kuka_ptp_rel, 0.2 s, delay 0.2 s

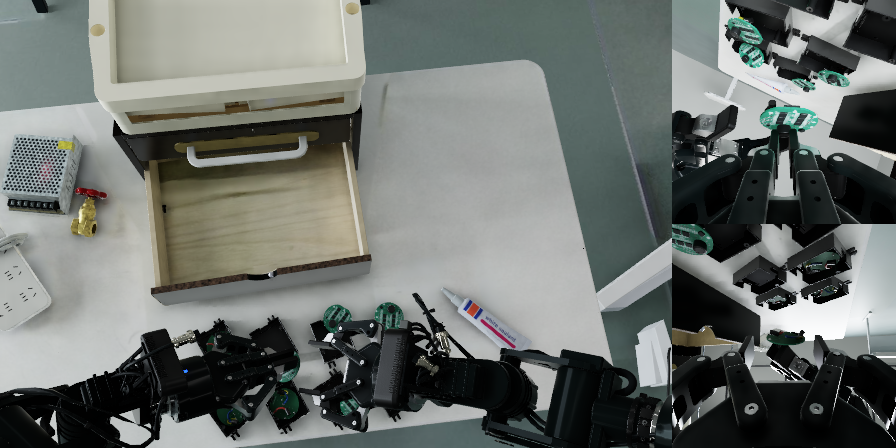R joints 48 -33 -1 93 -126 -3 7, 302 -6 123, 24 81 -53, -96 29 0, 61. L joints -51 28 13 -77 95 20 -26, 315 27 126, 22 -89 -40, 85 37 -37, 11. Camera 193 -29 1048, 32 -3 -95, -10 -100 0

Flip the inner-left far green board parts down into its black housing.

R: PTP_REL {A1 -0.07, A2 -0.09, A3 -0.10, A4 0.01, A5 -0.13, A6 -0.06, A7 -0.01}
R: GRIP(62.3)
L: PTP_REL {A1 -0.15, A2 0.05, A3 0.01, A4 -0.05, A5 0.03, A6 -0.35, A7 -0.13}
L: GRIP(0.0)
